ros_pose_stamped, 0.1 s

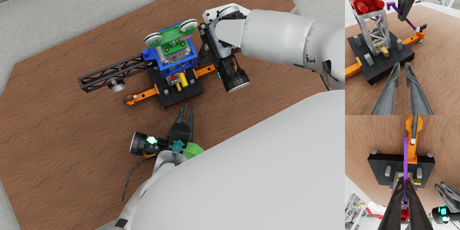R 330 -107 90, 9 27 -96, -99 7 -7, 3. L 265 -45 63, 72 -64 -26, -67 -75 0, 9. Camera 151 45 817, 15 -8 -99, -45 -89 0
right_pose: {position: {x: 0.3303, y: -0.1072, z: 0.0895}, orientation: {x: -0.679, y: 0.721, z: 0.066, w: 0.125}}
right_gripper: {position: 0.0032}
left_pose: {position: {x: 0.2648, y: -0.0445, z: 0.0630}, orientation: {x: 0.741, y: -0.283, z: 0.569, w: 0.217}}
left_gripper: {position: 0.0093}

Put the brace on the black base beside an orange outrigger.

right_pose: {position: {x: 0.3313, y: -0.1050, z: 0.0876}, orientation: {x: -0.680, y: 0.719, z: 0.067, w: 0.125}}
right_gripper: {position: 0.0000}
left_pose: {position: {x: 0.2656, y: -0.0452, z: 0.0631}, orientation: {x: 0.741, y: -0.282, z: 0.569, w: 0.217}}
left_gripper: {position: 0.0090}
